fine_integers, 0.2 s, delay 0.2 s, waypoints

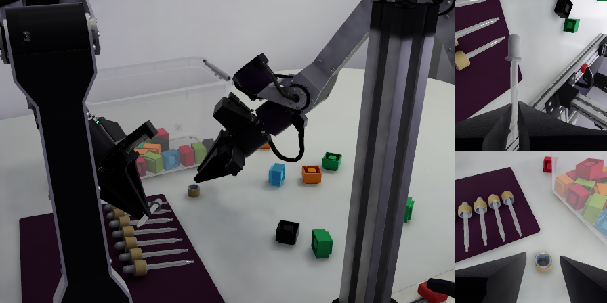R 406 1 48, 39 64 -66, 86 -52 0, 34. L 226 174 121, -53 -40 -75, -33 -72 62, 5. Camera -355 355 518, 79 -42 -46, -47 -88 0
40575,63,4825,-22120,-12516,-10065,3425,22593,17368,12135,24122,-6675,-5740,492

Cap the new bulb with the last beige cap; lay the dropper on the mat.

40896,859,1812,-22048,-12634,-9998,3504,22524,17317,12119,24091,-6602,-5799,0
